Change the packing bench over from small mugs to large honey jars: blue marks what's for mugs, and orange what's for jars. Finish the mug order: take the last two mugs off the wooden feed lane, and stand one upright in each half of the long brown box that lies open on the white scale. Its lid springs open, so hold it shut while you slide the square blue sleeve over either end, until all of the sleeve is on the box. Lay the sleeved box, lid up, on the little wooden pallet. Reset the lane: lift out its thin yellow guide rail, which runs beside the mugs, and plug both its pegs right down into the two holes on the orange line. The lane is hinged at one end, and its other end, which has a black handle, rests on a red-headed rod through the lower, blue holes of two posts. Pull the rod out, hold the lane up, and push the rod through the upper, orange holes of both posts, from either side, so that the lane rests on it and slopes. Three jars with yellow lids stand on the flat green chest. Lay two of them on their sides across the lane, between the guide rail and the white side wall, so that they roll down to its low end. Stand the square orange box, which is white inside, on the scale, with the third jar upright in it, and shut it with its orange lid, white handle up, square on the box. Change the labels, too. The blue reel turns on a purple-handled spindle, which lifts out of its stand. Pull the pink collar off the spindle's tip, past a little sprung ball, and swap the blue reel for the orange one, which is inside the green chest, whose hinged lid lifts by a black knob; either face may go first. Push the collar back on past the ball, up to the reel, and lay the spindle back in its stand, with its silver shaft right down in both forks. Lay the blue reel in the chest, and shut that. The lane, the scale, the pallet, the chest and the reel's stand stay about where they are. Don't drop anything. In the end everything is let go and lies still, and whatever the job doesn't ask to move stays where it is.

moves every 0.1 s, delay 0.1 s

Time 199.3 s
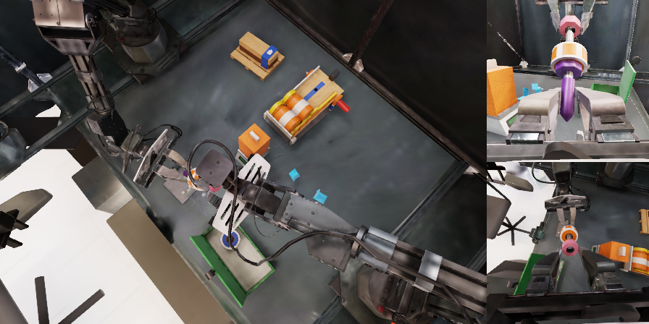C573 R483648283442574535554502584030 L468668291587491452548500588014

R497505502
R497504502
R496504503
R495504503
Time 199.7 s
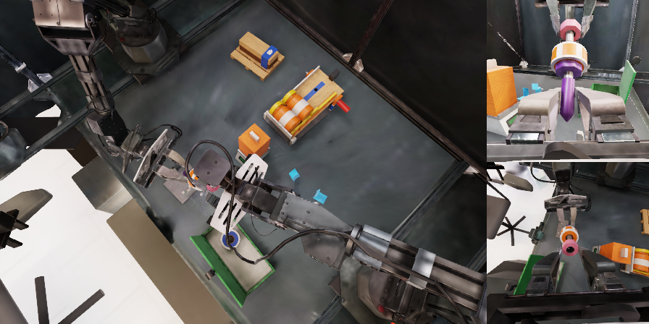C573 R481650283442574535554502584030 L468668291587491452548500588014

R496505504
R496505503
R496506503
R497504504
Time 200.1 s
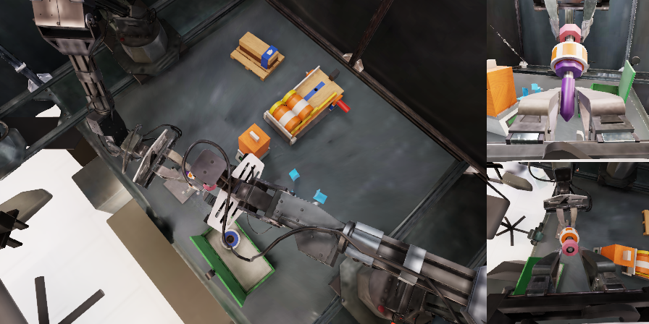C573 R480652284442574535554502584030 L468668291587491452548500588014

R496505504
R496505504
R497505504
R496505504
